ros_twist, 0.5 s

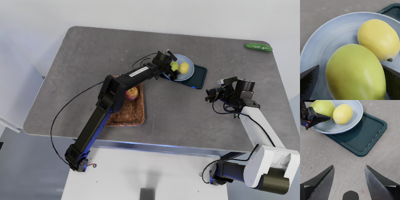R 373 -272 136, 68 36 -64, 39 -92 -10, 41. L 565 -86 48, 60 -50 -62, -72 -69 -13, 82. Camera -91 1 848, 47 2 -88, 9 -100 2

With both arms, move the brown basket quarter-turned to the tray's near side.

right_twist: {linear: {x: 0.000, y: 0.000, z: 0.000}, angular: {x: 0.00, y: 0.00, z: 0.00}}
right_gripper: {position: 0.042}
left_twist: {linear: {x: -0.055, y: 0.033, z: 0.132}, angular: {x: -0.02, y: 0.00, z: 0.03}}
left_gripper: {position: 0.084}
